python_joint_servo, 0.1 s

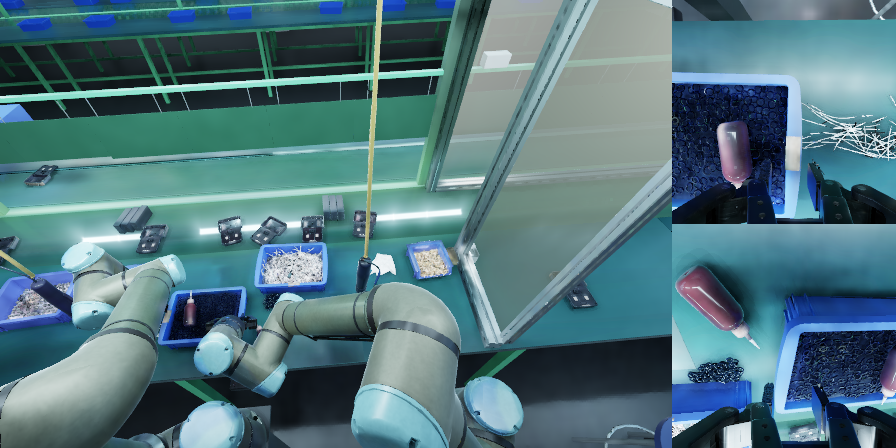R joints 154 -60 103 -160 -119 56, 299 322 123, 61 16 -77, -8 99 14, 35. L joints 113 -92 124 -124 -97 23, 350 564 132, 7 -8 -99, 0 100 -8, 34. Camera -117 27 999, 66 -3 -75, -8 -100 -3
right.servo_j([2.690, -1.050, 1.790, -2.800, -2.086, 0.978])
right.gripper.move(0.035)
left.servo_j([1.964, -1.607, 2.171, -2.173, -1.684, 0.407])
left.gripper.move(0.034)

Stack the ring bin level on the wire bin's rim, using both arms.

right.servo_j([2.716, -0.990, 1.748, -2.794, -2.185, 1.073])
